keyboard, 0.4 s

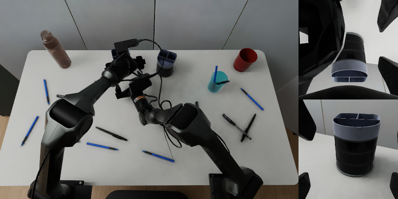R -95 810 455, -41 22 89, 91 1 42, 100. L -105 757 485, -14 85 51, -97 0 -26, 100. Camera 863, 0 92 40, 100 0 0

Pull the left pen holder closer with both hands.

R> a13 f9 w43 L> a13 f13 w43 i1
